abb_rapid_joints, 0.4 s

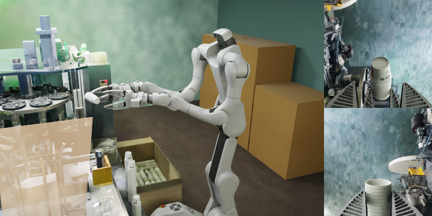R joints -61 5 6 -103 92 -27 -22, 619 -106 573, 94 34 0, 1 -4 -100, 41. L joints 69 -5 27 -108 -81 -9 21, 557 -40 568, 97 -26 1, -1 -2 100, 76. Base. Camera 756 1666 1132, -28 -90 -34, -95 30 0
T_ROB_R: MoveAbsJ [-61.2,5.4,6.2,-102.9,91.6,-26.7,-22.4], vmax, fine, tool0;
T_ROB_R: g_MoveTo 41.1;
T_ROB_L: MoveAbsJ [68.8,-5.0,26.9,-108.1,-80.7,-9.4,21.5], vmax, fine, tool0;
T_ROB_L: g_MoveTo 76.0;
Set_base [0.0,0.0,0.0];

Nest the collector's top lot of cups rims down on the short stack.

T_ROB_R: MoveAbsJ [-61.5,5.9,6.0,-102.3,92.7,-26.1,-22.4], vmax, fine, tool0;
T_ROB_R: g_MoveTo 38.4;
T_ROB_L: MoveAbsJ [68.4,-5.1,27.6,-107.9,-81.5,-10.1,21.6], vmax, fine, tool0;
Set_base [0.0,-0.1,0.0];
